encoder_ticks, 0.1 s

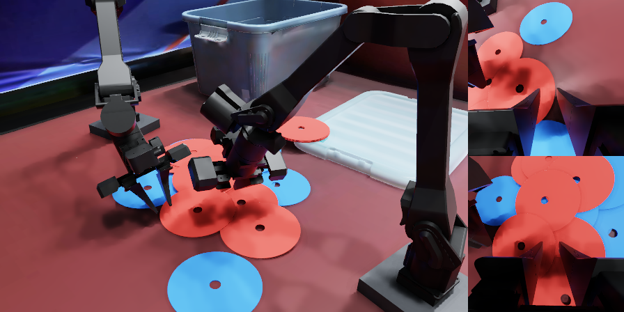R joints 21 102 51 -12 13 33, -45 -45 49, 12 50 -86, 92 -39 -9, 26. L joints -41 113 60 -5 -19 -5, -170 18 37, 3 -60 -80, -94 25 -22, 26. Camera -516 -527 499, 62 62 -49, 71 -71 0
2283,3204,2632,1914,2198,2429,26,1584,3331,2736,1987,1833,1991,26

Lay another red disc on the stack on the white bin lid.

2288,3212,2629,1924,2209,2436,26,1585,3336,2734,1994,1835,1991,26
